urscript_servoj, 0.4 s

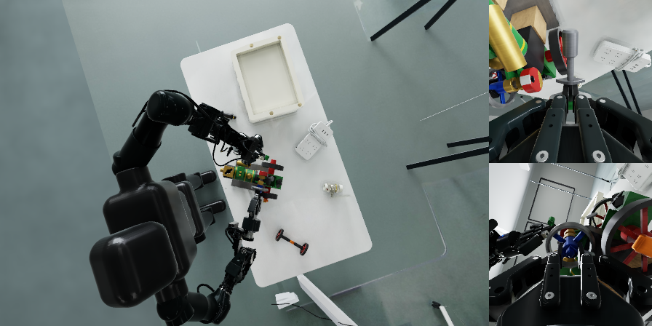R joints 16 -18 40 77 102 -12 -31, 367 -5 197, 52 86 1, 23 -13 -96, 24. L joints -117 31 58 -100 62 4 -5, 426 138 244, 46 -41 -78, 73 68 7, 7. Camera 334 84 1414, 1 4 -100, 95 -32 0
servoj([0.2753, -0.3110, 0.6916, 1.3363, 1.7838, -0.2061, -0.5428]) # right
rq_move(185) # right
servoj([-2.0458, 0.5431, 1.0113, -1.7510, 1.0740, 0.0681, -0.0815]) # left
rq_move(233) # left

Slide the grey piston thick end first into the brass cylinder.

rq_move(196) # right
servoj([-2.1142, 0.4594, 0.8182, -1.8758, 0.7040, 0.1011, 0.2428]) # left
rq_move(255) # left
